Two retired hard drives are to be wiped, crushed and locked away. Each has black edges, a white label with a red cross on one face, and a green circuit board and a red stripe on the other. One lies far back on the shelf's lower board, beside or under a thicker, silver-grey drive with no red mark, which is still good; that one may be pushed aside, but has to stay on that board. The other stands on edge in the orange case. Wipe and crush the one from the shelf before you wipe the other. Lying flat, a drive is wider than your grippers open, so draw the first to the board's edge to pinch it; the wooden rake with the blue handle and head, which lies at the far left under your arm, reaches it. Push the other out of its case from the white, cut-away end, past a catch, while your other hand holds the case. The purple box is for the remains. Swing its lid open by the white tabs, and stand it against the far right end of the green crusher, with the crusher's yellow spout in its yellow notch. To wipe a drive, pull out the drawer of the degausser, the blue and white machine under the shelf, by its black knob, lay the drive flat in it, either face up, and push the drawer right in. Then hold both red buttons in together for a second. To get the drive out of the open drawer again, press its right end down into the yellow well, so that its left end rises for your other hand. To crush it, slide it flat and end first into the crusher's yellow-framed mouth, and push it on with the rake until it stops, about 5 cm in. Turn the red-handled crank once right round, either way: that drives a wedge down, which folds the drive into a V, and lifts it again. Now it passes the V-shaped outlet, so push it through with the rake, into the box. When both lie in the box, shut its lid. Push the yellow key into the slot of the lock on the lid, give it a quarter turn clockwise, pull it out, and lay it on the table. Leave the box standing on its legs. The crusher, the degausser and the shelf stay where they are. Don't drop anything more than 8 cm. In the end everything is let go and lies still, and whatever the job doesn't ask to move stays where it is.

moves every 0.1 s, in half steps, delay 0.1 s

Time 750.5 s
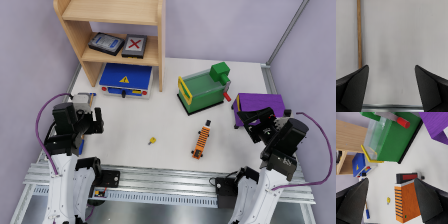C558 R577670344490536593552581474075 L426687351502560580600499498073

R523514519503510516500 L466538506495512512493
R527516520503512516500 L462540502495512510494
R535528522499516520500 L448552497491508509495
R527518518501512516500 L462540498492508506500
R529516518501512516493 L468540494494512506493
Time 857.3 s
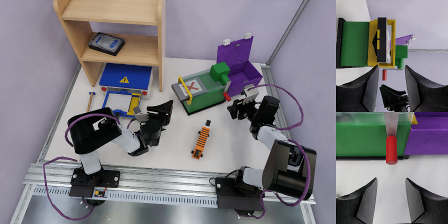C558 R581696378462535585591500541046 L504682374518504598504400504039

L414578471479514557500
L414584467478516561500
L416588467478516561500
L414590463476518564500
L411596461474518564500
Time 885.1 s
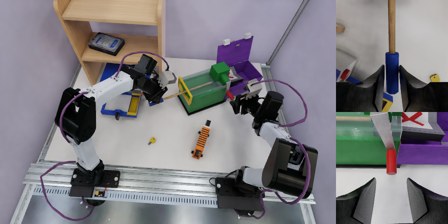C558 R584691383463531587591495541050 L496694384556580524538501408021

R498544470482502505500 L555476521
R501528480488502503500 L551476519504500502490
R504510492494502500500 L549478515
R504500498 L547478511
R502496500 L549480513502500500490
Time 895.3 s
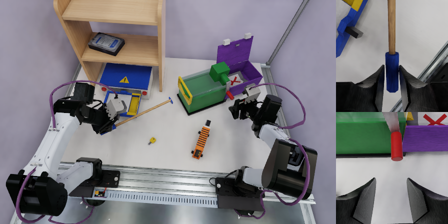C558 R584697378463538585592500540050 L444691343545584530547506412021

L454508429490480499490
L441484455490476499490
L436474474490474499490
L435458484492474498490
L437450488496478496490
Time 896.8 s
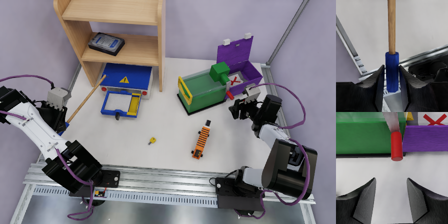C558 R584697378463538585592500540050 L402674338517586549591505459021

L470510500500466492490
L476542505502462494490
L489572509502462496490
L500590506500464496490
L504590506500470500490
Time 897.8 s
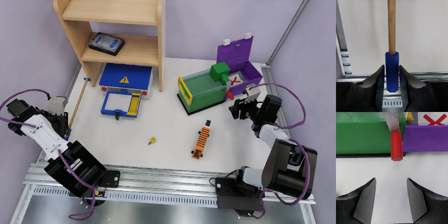C558 R584697378463538585592500540050 L400695341505585553600500490021

L498568506500484506490
L494564508502486506490
L496560506500488506490
L494556502500490504490
L490544505500494506490
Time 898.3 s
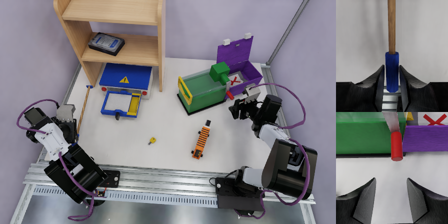C558 R584697378463538585592500540050 L402708342502585552600499498021

L490540503500496506490
L494538498
L494534496
L496530496
L498530494
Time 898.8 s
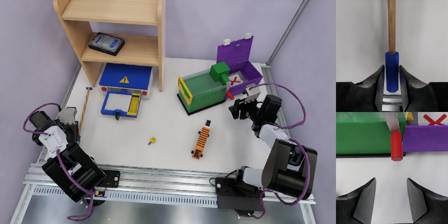C558 R584697378463538585592500540050 L401714343500584554600501499021

L498526494
L498526494
L500526492
L500526492
L502522492
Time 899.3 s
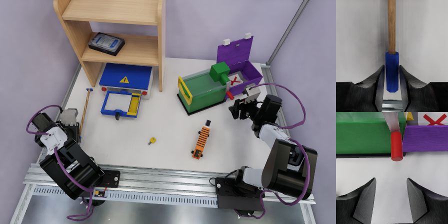C558 R584697378463538585592500540050 L401718343499584554600501499021

L500516492
L502512492
L501510490
L503510490
L503512488
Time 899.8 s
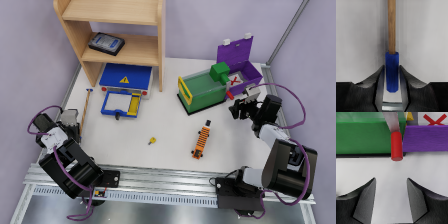C558 R584697378463538585592500540050 L400719344499584554600502499021

L503510490
L504506492
L500502496
hold
hold
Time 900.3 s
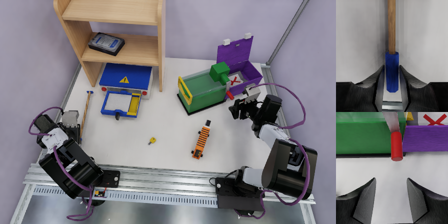C558 R584697378463538585592500540050 L401720342498585553600502500021

L502500500500500500540
L502500500500500500540
L502500500500500500540
L502500500500500500516
L500500500500500500512
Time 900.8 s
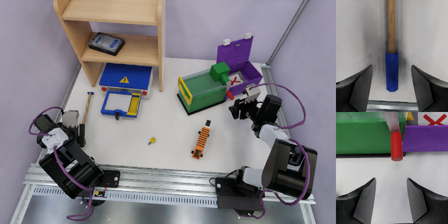C558 R584697378463538585592500540050 L401720342498585553600502500063

L500500500500500500507
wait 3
L502470500
L504440498
L504412500
L500420502
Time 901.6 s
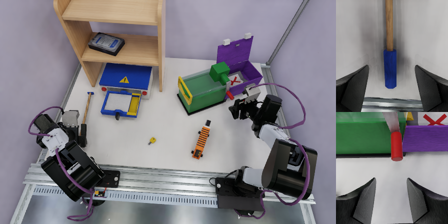C558 R584697378463538585592500540050 L401717342498585553600503500072

L524428497
L549440485496502492500
L565430484496504492500
L543438489
L547440487496498494500
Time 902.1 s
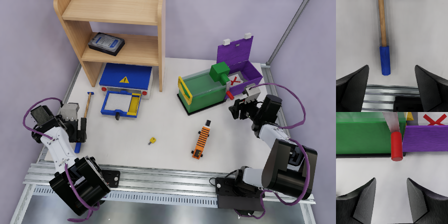C558 R584697378463538585592500540050 L406703343499583555600504496072

L555446483494498492500
L567434484496500494500
L547446487498496496500
R494500496494494496495 L549450485498494496500
R486500493488486495495 L557458482496492496500
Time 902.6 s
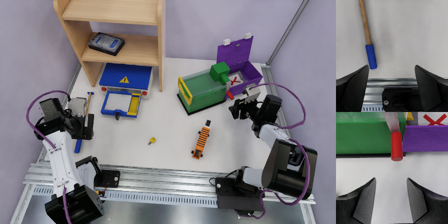C558 R583697378463538585592501540050 L417694342502583556599504491072

R481500487481480491500 L573454484496496496500
R481502487483482491500 L553458487500494498500
R475514480477478491494 L547466487502486498500
R468520474473474492494 L551476487500484498500
R466518474471472490495 L571476488502490498500
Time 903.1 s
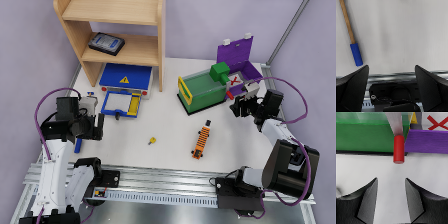C558 R583694378459545580589499546042 L430689339507583555599502485072

R473520478475476491500 L550476493502486498500
R470530472473476492494 L542476499506478498500
R470534468469476492495 L546478503506476500500
R468528470467472490500 L570480500506486500500
R474522476473478492500 L552480505506486500500
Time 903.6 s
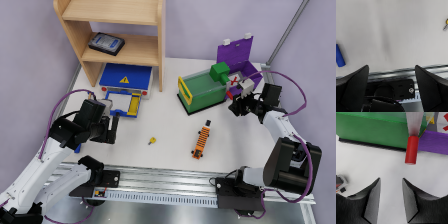C558 R579693377453555569583500556035 L445688336512583554598501478072

R476524471473478492494 L547480509508478498500
R478528465471478490494 L553478511510478497500
R474526468467474488495 L575476507512488497500
R480526473473478490500 L559478510510490497500
R482526471471478490494 L559478514512486495500
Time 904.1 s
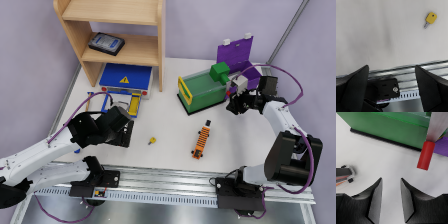C558 R575692376448564556575502566029 L458688333512584553597502476072

R482528465469478488495 L567474516514488493500
R478524465467474486500 L589470513515494491500
R482524469473480490500 L573470514513494491500
R484524465471480488494 L573478516511492491500
R484526463469478488494 L575478513511492491500
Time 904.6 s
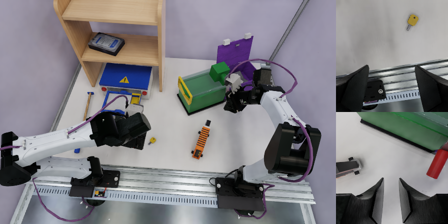C558 R572692374446572543567506574023 L471689332511584553597503475072

R480520465467474486495 L593472510513496491500
R482522469471478490500 L577474513513496491500
R486522461469478488494 L577476513513496491500
R485522459469478488495 L577476513513496491500
R482518461467474486500 L595474508514500493500
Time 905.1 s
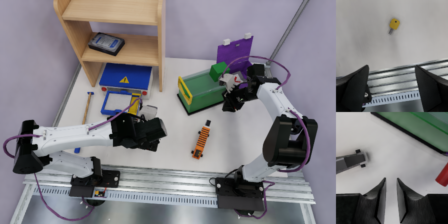C558 R569692372446579529559511580015 L484689330513583555597503474072

R484520465471478488500 L577478511512500493500
R486520461469478488500 L577478511512498493500
R487520457467478486500 L577478511512498493500
R483516459465474484500 L597476508512500493500
R488516461469478488500 L575480507512500495500
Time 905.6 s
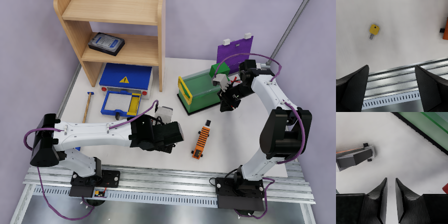C558 R565691371448584514550516585013 L499688329516582556596502471072

R487518459469478488493 L573484508512500495500
R487518455467478486493 L575482509512500495500
R481518457465474484500 L595482508512502493500
R484518461469478488500 L575484509510500495500
R484526461473484490500 L573492508510502495500
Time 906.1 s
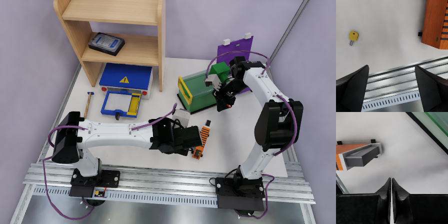C558 R561692370452588500541522589001 L514688327518581556595501467072

R486528463477488491500 L575494507512502495500
R480530469480490493500 L586496505512502495500
R482530471480492493500 L574496505512502495500
R484532475482496495500 L563496508510500495500
R489530479484498495500 L553492511510500495500
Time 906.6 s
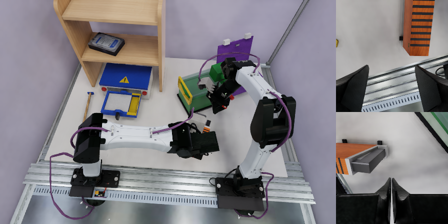C558 R557694368455589492535526590001 L527691326521580556593501464072

R489528481486500495500 L553490513512500495500
R489530479486498495500 L549494511512500497500
R491530479486498495500 L539494510510500497500
R495532478486500495500 L533492512510500497500
R497532476484500495500 L529488512510500497500
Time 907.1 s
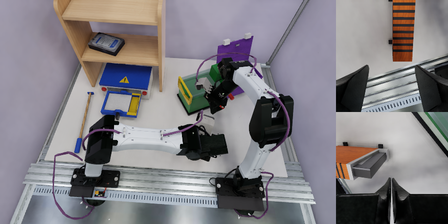C558 R555695369455589492535526590001 L534693325522579557593500463072

R496534474484500495500 L531488512510500497500
R494534472482498495500 L531490512510500497500
R494536470482498495500 L529492512510500497500
R496534470482498495500 L521490513510500499500
R500532470482500495500 L517488513510500499500
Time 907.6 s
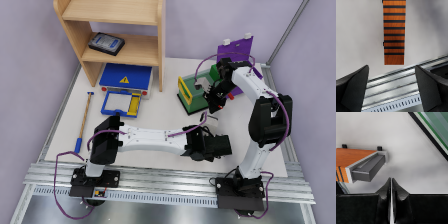C558 R553695369455589493535525590001 L537694325523579557593500462072

R502530470482500495500 L515486513510500499500
R502530470482500495500 L511486513510498499500
R502530468482498495500 L509486513510498499500
R502526472484498495500 L509486513510498499500
R501516480490498497500 L505488512508500500500
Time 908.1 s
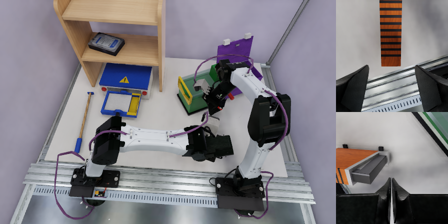C558 R553698368455589490535528589001 L539693325524578558593499463072

R501504488494500496500 L500494508
R504498492 L498498504
R504496494
R502498496
hold
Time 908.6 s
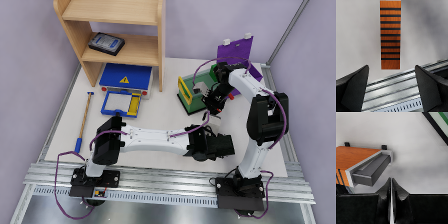C558 R553700366457589486536531588001 L540692326524576560593500463072

hold
hold
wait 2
L503514510500500500492
L507526520500500500492
L510538529500500500490
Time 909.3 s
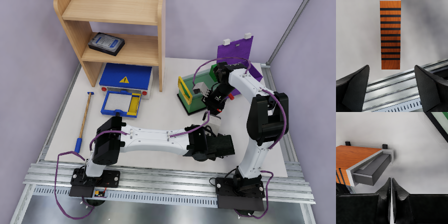C558 R554700366457589486536531588001 L540692327524576560593501462068

L510550537500500500495
L507556544500498502493
L505558546
L504544534
L499532520
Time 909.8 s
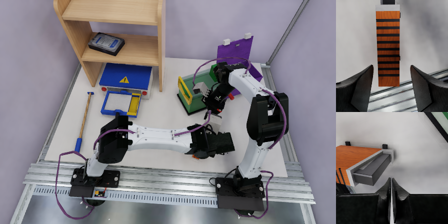C558 R554700366457589486536531588001 L542698332524575562592501462057

L497520510
L494518508
L492518506496500500460
L490518507496500500460
L490516507496500500460
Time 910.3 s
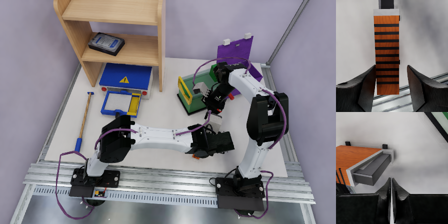C558 R553700366457589486536531588001 L543700333525575562592501461040

L496510504496500498468
L496510504496500500468
L498510504496500500468
R496498494498500502500 L498510504
R493500484494500504500 L498510502
R488500475488500505500 L498510504
R486500467484500507500 L496510504
R481500455481500509500 L498510504
